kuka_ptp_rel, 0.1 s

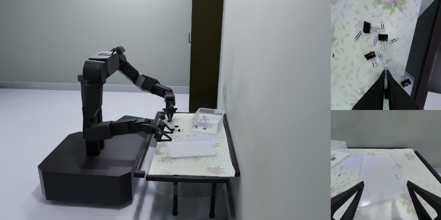R joints 5 5 -1 -106 -4 0 32, 438 -217 105, 93 1 -37, 2 -100 1, 99. L joints 33 -40 -50 84 44 -46 -56, 392 186 33, 7 -39 -92, -97 -24 2, 6. Camera 598 -1754 828, -12 93 -34, 99 12 0

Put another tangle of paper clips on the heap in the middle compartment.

L: PTP_REL {A1 3.66, A2 0.40, A3 -0.96, A4 -0.13, A5 2.46, A6 -1.40, A7 -4.11}
L: GRIP(1.3)
